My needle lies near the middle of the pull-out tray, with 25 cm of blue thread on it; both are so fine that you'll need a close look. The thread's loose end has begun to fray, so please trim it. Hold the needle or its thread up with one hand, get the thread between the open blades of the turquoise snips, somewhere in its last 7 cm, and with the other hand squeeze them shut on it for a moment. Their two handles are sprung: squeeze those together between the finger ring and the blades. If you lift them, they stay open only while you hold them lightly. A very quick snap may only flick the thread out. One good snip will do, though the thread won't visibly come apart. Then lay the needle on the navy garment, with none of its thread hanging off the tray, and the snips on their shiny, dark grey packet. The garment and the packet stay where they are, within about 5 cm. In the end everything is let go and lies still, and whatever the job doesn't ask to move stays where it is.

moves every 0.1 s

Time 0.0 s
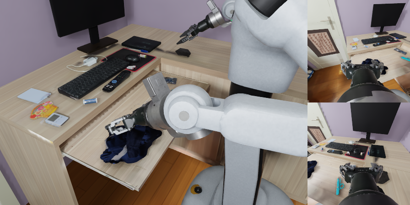C536 R526616548420557516522504598102e674570510 L471614386440557556569503572102e601568314

R502505492500499498460 L502501515498505498460
R504509484500497497460 L505502530496510496460
R505510480499497497460e506477514 L505500534496512496460e455496471
R505511480499497496470e506472520 L504503534495511496460e447492470
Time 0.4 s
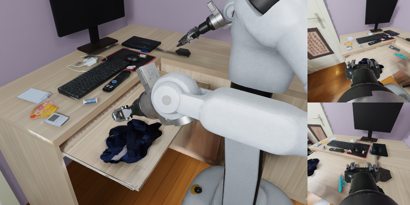C536 R528619543421560514520504598056e675566513 L472615396450563559578503563054e587567306

R506513478500496495482 L504507534494512496460
R505511480499496496491 L505505534495512497470
R505511481499497497500e500478518 L502507531495511497486e422464471
R505512480500497496500e498473523 L503512532494512496500e412459478
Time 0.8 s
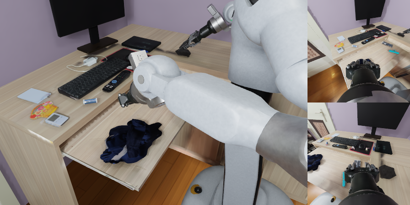C536 R530623536424564510516503599042e675559519 L473617411464570562587502548018e558558296

R506514479500496495500 L503513528494511496500
R504512480499496496500 L501513528493511497500
R504513480500496496500e493482519 L500515530493511497500e412457511
R503511482500497497500e491479523 L498514526494511498500
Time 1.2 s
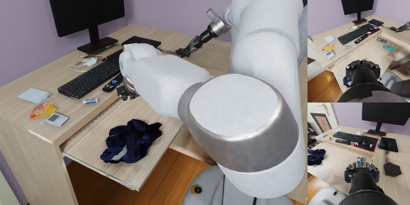C536 R531628528427568507511502599042e673553525 L474622425478576561594501533018e525545297

R505513480500496496500 L497517523493511499500
R505514480500496496500 L495519525492511499500e455514529
R503511482500497497500e488488518 L500517533494512498500e447505536
R503512483500497496500e485487521 L496520535491514499500e435489546
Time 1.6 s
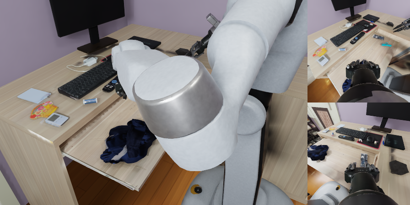C536 R533634521431572504507502600042e669549531 L474626433486580559598501522018e509544306

R503514481500496496500 L495526537489516499500e427481557
R502513483500496497500 L492528535487517500500e428477562
R502514484500497497500e488503510 L488532534485519501500e428473571
R501515485500497496500e488506509 L484534532484519503500e432471576
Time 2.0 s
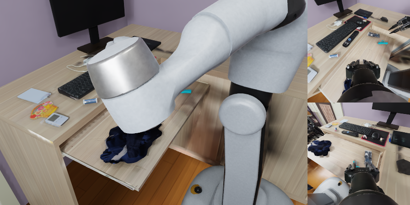C536 R534639514434575500502502600042e665550535 L476634447499585553600499504018e491542322

R501515486500497496500 L481531526486517504500e446475571
R499515489500497497500 L482528521489513503500e465485559
R499517488500497497500e491515501 L489527518492510501500
R499516490500498497500e489512504 L494523519493509501500
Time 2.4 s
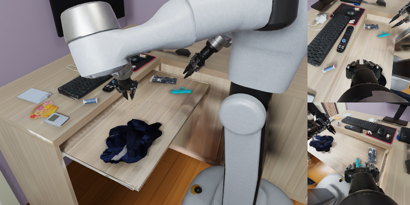C536 R534646509438579497498501600042e662555536 L472645458506592540599501484018e475537346

R499510494 L494514511496505501500
R498509497500499499500 L496512508497504501500e491487527
R498510498500499498500e491505505 L498514507496505501500e490483530
R498510498500499498500e490503507 L498512509497506502500
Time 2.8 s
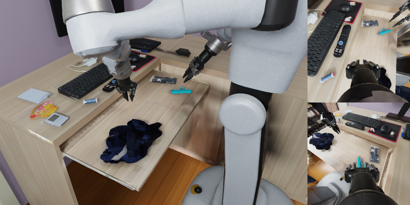C536 R534650507440580496496502600042e659558537 L472650462507593535597501476018e471534358

R498507500 L497510505498504501500
R499506500501499499500 L498509503498503500500e496489521
R499505499 L500507504498502500500e496486522
R498505499e492498507 L496506503498502502500
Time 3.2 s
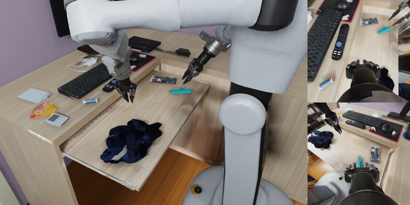C536 R533652506441581496495501600042e657559537 L471653464508594532596501472018e469530366

R499505499500499499500e490496510 L498506503498502501500
R500504502 L499506503e498490518
R499504501 L500506503499502500500e498487520
R500504500 L497504500
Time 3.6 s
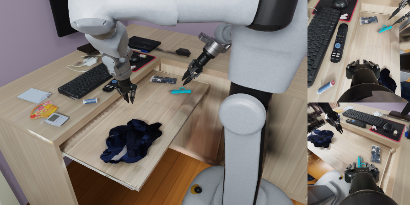C536 R533653506442581496494501600042e655559539 L471655466509595530595501470018e469527372

Re495497505 L498502499
Re495496505
R500500502
hold
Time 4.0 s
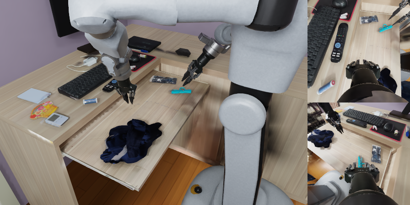C536 R533654506442581496494501600042e654558540 L471656466509595530595501470018e469527373

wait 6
R498502500 L501501502500502500500
R497504500 L502503504500503500500
R496504499 L501504505500503501500
R496505498499499499500e492503504 L501505504499503501500e500491517
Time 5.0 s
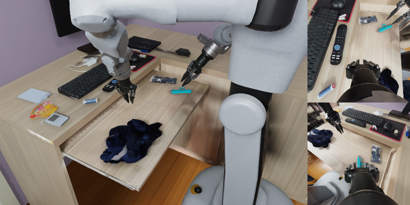C536 R532655506442581496494501600042e653560540 L472657467510595530594501466018e469527375

R496505498e491502505 L502506503499503500500e500490519
R496504500 L499504504500503501500
R496505499 L499505502500503500500
R496505497 L501506503500503500500
